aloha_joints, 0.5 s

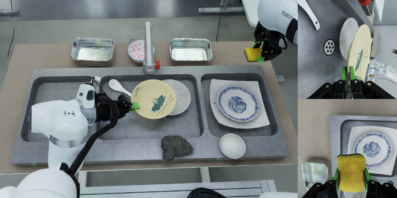R joints -9 -9 8 -117 2 109 85, 515 -406 233, 0 0 -100, -100 -7 0, 44. L joints 36 -43 -74 -156 -128 119 29, 379 29 112, 33 -81 -49, 21 -44 87, 5. Camera -4 4 878, 48 -3 -88, -4 -100 2
[0.637, -0.757, -1.287, -2.718, -2.237, 2.080, 0.501, 0.06, -0.150, -0.149, 0.142, -2.041, 0.030, 1.899, 1.489, 0.55]

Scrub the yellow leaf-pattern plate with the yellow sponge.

[0.554, -0.794, -1.407, -2.608, -2.297, 2.251, 0.369, 0.00, -0.150, -0.149, 0.142, -2.041, 0.030, 1.899, 1.489, 0.06]
